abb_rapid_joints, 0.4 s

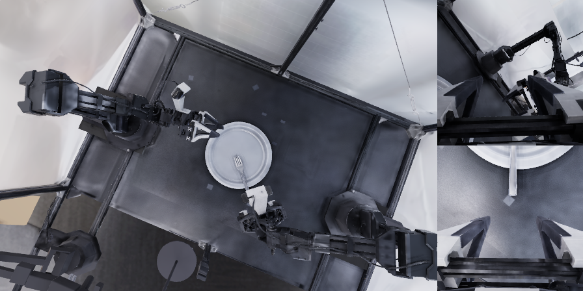R joints 21 7 16 -14 65 76, -99 -92 123, 16 14 -98, 66 -75 0, 59. L joints 22 -20 72 20 -57 -70, 85 129 233, 12 -99 6, -53 -1 85, 59. Camera -22 85 1027, 8 3 -100, 39 -92 0
T_ROB_R: MoveAbsJ [20.6,6.9,16.1,-14.1,64.8,76.3], vmax, fine, tool0;
T_ROB_R: g_MoveTo 59.4;
T_ROB_L: MoveAbsJ [22.1,-20.1,71.6,19.8,-56.7,-70.1], vmax, fine, tool0;
T_ROB_L: g_MoveTo 59.1;

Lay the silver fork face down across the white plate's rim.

Stop;
